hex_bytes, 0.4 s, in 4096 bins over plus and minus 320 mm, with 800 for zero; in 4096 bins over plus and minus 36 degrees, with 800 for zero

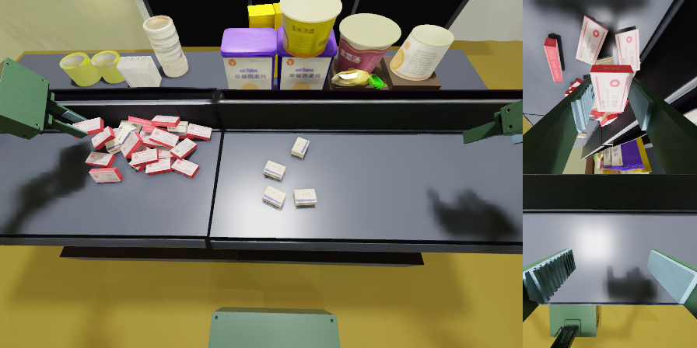R 445 329 250, 0 93 37, 100 0 -2, 86. L -477 407 356, 30 94 16, -32 -5 94, 38. Base. Head 14 41. Camera 520, -2 89 46, 100 2 0

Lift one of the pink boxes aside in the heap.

80080080080080080000882E7FB82485980F8B7A0B800800800800800
